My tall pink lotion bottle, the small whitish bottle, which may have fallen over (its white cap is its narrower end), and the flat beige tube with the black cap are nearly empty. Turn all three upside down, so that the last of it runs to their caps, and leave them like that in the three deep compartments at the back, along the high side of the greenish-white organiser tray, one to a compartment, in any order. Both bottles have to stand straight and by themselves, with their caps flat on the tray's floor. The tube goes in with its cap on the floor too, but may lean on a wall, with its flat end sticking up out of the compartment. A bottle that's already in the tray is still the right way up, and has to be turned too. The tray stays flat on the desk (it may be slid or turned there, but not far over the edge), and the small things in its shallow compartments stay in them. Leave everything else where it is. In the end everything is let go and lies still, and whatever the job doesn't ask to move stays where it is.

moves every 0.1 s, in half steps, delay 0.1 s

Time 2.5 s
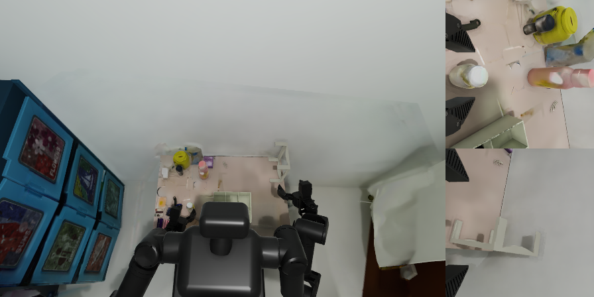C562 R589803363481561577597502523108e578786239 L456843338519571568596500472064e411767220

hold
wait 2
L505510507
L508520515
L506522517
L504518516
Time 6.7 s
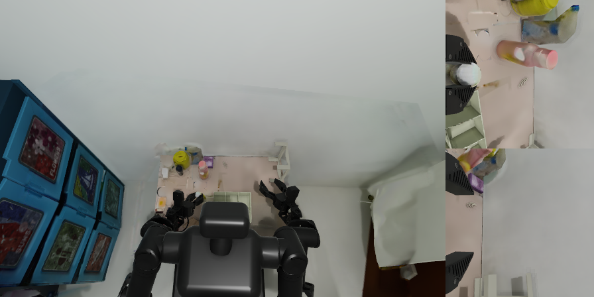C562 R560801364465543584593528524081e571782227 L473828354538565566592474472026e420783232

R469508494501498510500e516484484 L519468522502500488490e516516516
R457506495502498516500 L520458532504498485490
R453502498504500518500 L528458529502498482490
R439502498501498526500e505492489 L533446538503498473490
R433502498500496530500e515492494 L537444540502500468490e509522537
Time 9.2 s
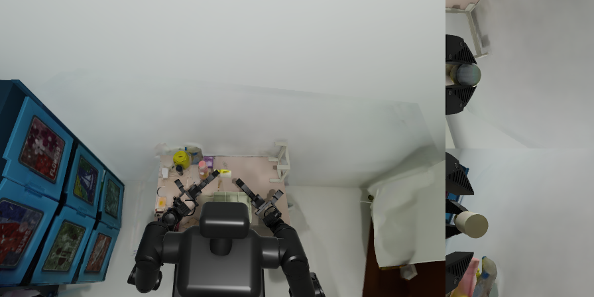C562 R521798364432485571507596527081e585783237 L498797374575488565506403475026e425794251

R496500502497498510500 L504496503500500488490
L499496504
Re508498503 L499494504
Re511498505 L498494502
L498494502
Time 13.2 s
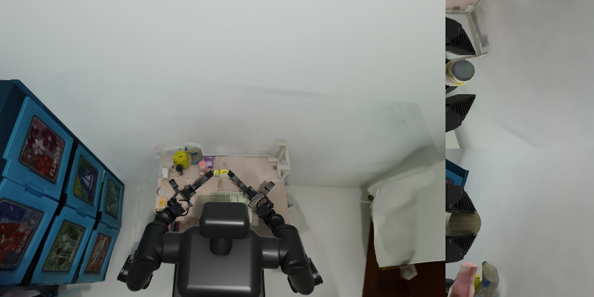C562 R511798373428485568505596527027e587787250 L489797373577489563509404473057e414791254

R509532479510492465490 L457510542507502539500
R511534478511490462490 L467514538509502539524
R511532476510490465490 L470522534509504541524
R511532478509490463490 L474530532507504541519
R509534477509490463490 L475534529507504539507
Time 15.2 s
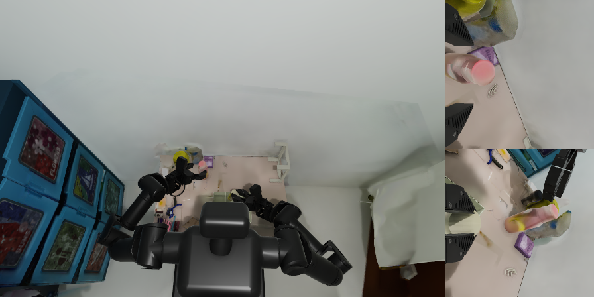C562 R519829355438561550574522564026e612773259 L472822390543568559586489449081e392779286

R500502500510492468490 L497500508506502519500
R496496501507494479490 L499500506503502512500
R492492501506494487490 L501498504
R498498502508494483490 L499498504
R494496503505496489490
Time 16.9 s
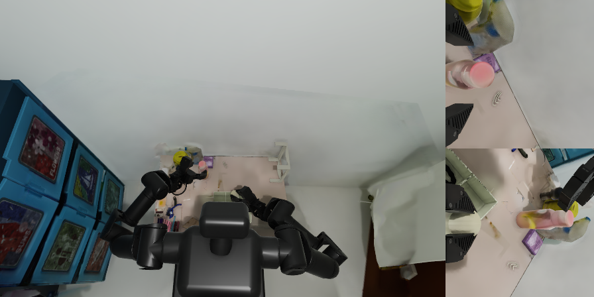C562 R519830354451571551572500569027e611776265 L472822391537571560585500448081e393778291

R492554499
R496548501
R502546498
R501538496
R499530496
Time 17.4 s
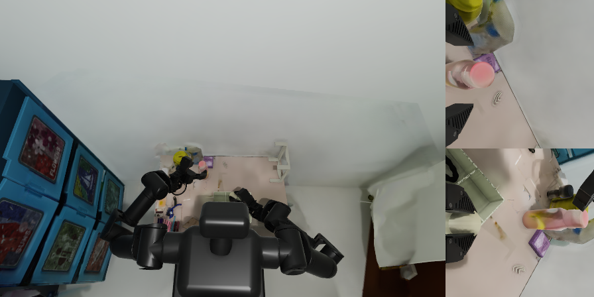C562 R518841355451571551572500569027e609777265 L472822391537571560585500448081e393778290

R499526496
R499522496
R502518498
R502516498
R500514498
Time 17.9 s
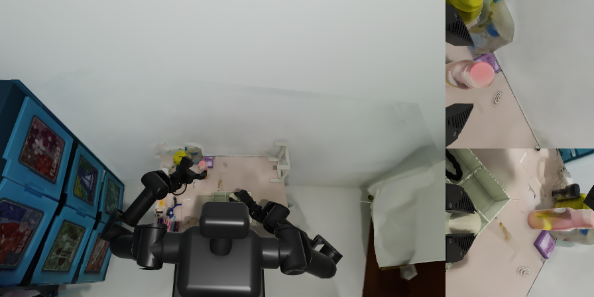C562 R518845355451571551572500569027e608778265 L472822391537571560585500448081e393778290

R500514498
R500514498
R502510500500500498540
R500506498500500498540
R500504498500500500540
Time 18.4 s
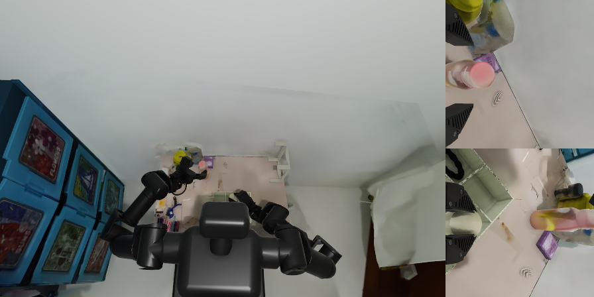C562 R518848355451571551572500569038e607778265 L472822391537571560585500448081e393778290

R502504500500500500523
R504506498498500498510
R504506498
hold
hold
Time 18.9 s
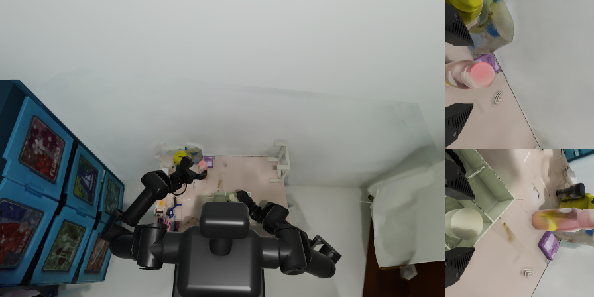C562 R518848355452572550572500569070e607778265 L472822391537571560585500448081e393779291

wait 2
L505508509
L512518517
L514522518
L512520517
L507514511
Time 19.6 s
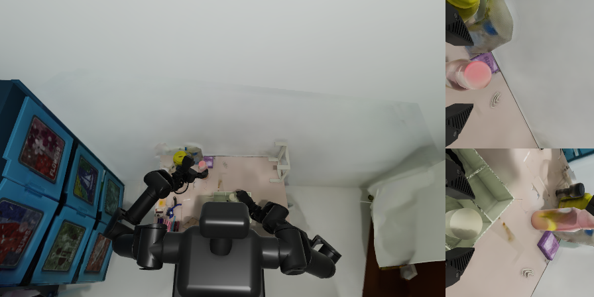C562 R518848355452572550572500569070e607778265 L474825394537571560585500448081e395780292

L507512509500500500481
L507512509500500500481
L509512507500500500485
L507510507500500500494
L505506505
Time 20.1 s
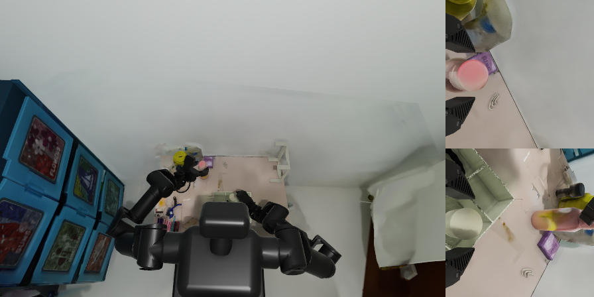C562 R518848355452572550572500569070e607778265 L475828396536571561586501448063e398781294

L503506506500502500460
L505506505500502500460
L502504504500500500460
L502502500500500500460
L500502500498500500460
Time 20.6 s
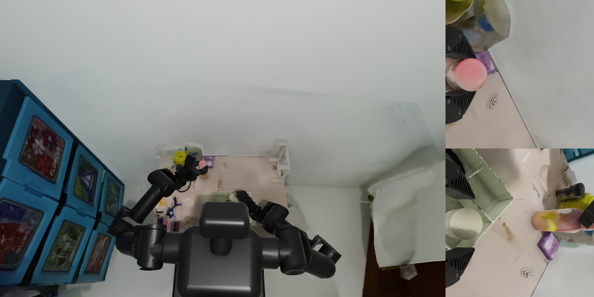C562 R518848355452572550572500569070e607778265 L476829398536571561585501448043e398781295

L500502500498500500460
hold
hold
hold
R507474495501500504500 L501482496499500496490
R515448488499502508500 L503460494499500494490
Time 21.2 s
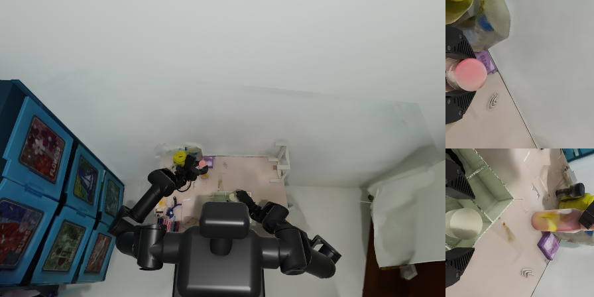C562 R518847354451572550572501569070e608778264 L476829397537571560585500448043e398781295

R519444494497506521500 L509450491499498480490
R516454498492508531500 L513450488498494466490
R518472502490510534500 L511472478495494460490
R517484506492510533500 L511482476495494460490
R515488506490510534500 L509488475493494463490
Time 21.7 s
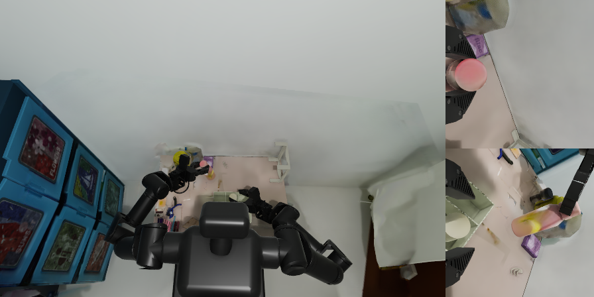C562 R520835354438560550573522565070e613772258 L480820393552562558584476451043e397782287

R513488506490512534500 L509488477493494463490
R511484509492512533500e482508466 L511486478495492460490
R511486505490510534500e478510467 L511488478495492460490e521520445
R513486508490512534525 L513490474493494461490
R513484510490512534525 L511486476493494461490
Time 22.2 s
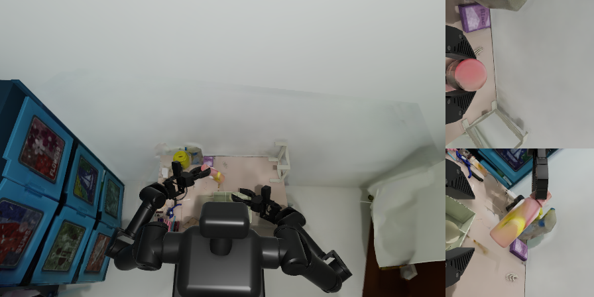C562 R521830356426542552567549556072e610773251 L483818386568545558572446457043e399786274

R511484507490510535519 L509486479495494460490
R511484509492510535508 L509488479495494460490
R511486509490512534500 L509490479493492461490
R509484509490512534500 L510488481493492461490
R509482509492510535500 L510488481495494460490
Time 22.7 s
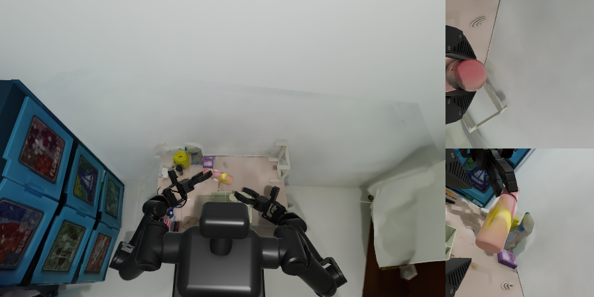C562 R523824359420522556551573545095e605776247 L487815380577522560550421464043e406789264

R511486509492510535500 L508490483495494460490
R511486511490510534500 L506492485493494461490
R510480513492510533500 L508492487493494461490
R509478511492510535500e465518490 L507492489493494461490
R509482509492510533500e464518488 L505492489493494463490
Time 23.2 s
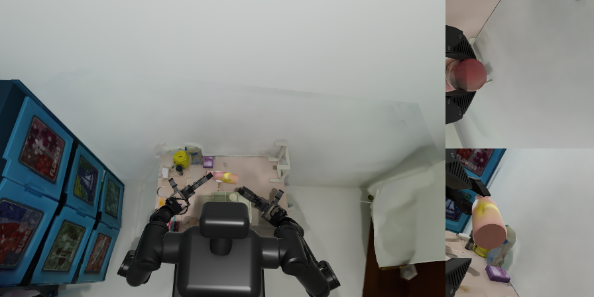C562 R525819361422500562528589535095e599780246 L489812376577497563520406471043e414792258

R507490509494508519500 L501496496497496476490
R507492507496506515500 L502496498498498486490
R507488507496506519500 L502492500500498488490
R505488505497506521500 L504490498500498486490
R504492503498504514500 L502494500498498488490
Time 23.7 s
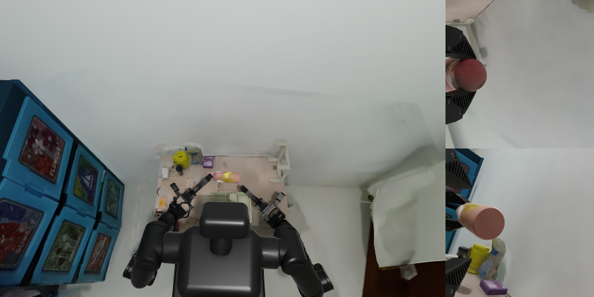C562 R526816363427488567512595529095e594782244 L490812375574485566503403475043e419794256

R504492503496504515500 L500494500
R505490505496504519500 L500494500e485496508
R502492504498504512500 L500492500e481496508
L502494500
L502494502
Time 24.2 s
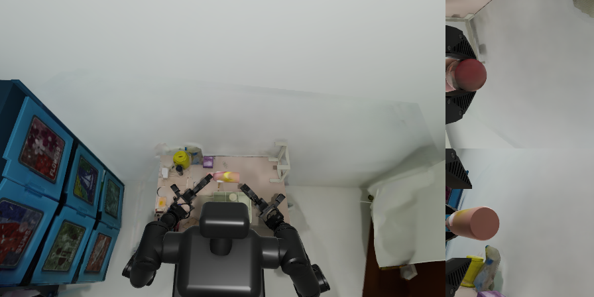C562 R527814364431482570501597526095e591784244 L490812374573483566500403476043e418793256

L499494504
L498496502
hold
hold
hold
